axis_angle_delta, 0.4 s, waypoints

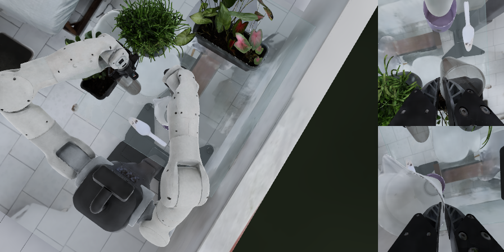R 418 11 312, -6 1 -100, 98 -17 -6, 3. L 398 291 267, -1 1 -100, -98 17 1, 4. Camera 302 -111 1191, 6 4 -100, 58 -82 0

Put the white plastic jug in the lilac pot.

right position: 0.0 0.3 -3.9; rotation: -0.09 -0.65 0.75 0.6; gripper: 0.0
left position: 0.0 0.0 0.0; rotation: -0.62 -0.06 0.78 0.6; gripper: 0.0
